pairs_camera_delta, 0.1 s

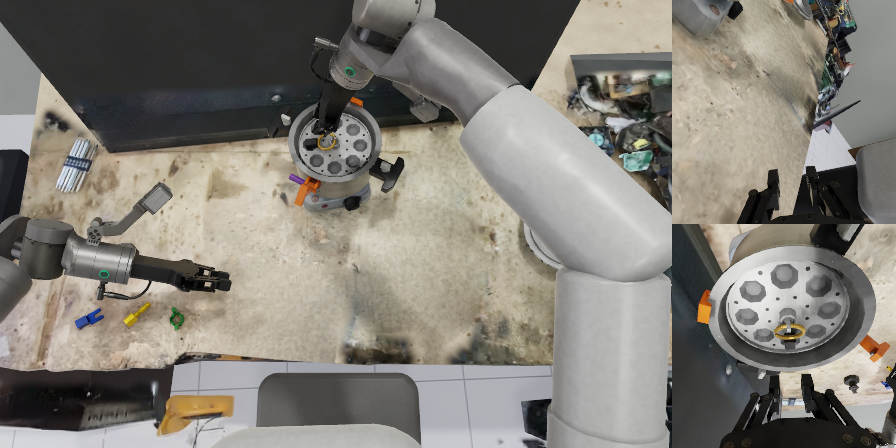R -27 -161 752, -35 28 90, -8 94 -32, 21. L -183 92 776, 92 21 34, 29 23 -93, 26. Camera 849, 0 -34 -94

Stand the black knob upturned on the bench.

R: rotation rx=-0.1 ry=+0.0 rz=-0.1 grip=+1 | L: position x=-21 y=+9 z=+16 rotation rx=+1.5 ry=-9.6 rz=+10.3 grip=-1
